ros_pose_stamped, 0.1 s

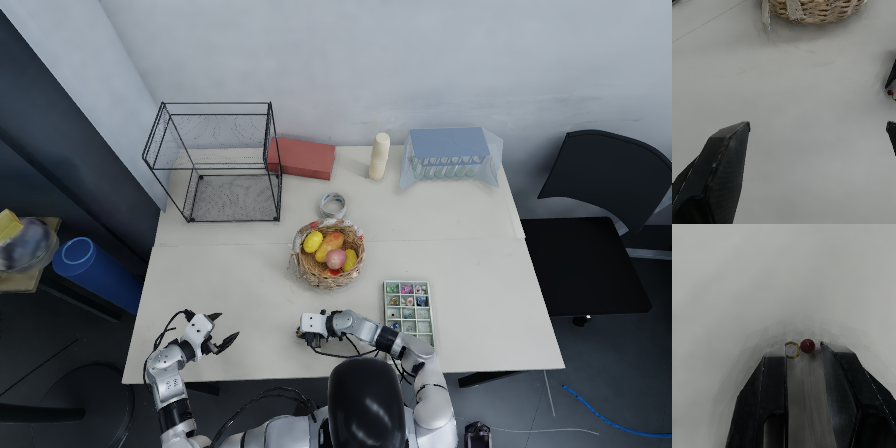R 249 133 10, 0 81 -59, 100 -1 -1, 15. L 249 304 144, 61 -61 -50, -70 -71 1, 63. Camera 23 56 1056, 48 -3 -88, -4 -100 1
right_pose: {position: {x: 0.2491, y: 0.1327, z: 0.0095}, orientation: {x: -0.634, y: -0.625, z: -0.319, w: 0.324}}
right_gripper: {position: 0.0149}
left_pose: {position: {x: 0.2489, y: 0.3037, z: 0.1438}, orientation: {x: 0.803, y: -0.328, z: 0.460, w: 0.191}}
left_gripper: {position: 0.0632}

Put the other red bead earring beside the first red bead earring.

right_pose: {position: {x: 0.2507, y: 0.1203, z: 0.0513}, orientation: {x: -0.632, y: -0.627, z: -0.318, w: 0.326}}
right_gripper: {position: 0.0000}
left_pose: {position: {x: 0.2489, y: 0.3036, z: 0.1439}, orientation: {x: 0.802, y: -0.328, z: 0.460, w: 0.192}}
left_gripper: {position: 0.0639}
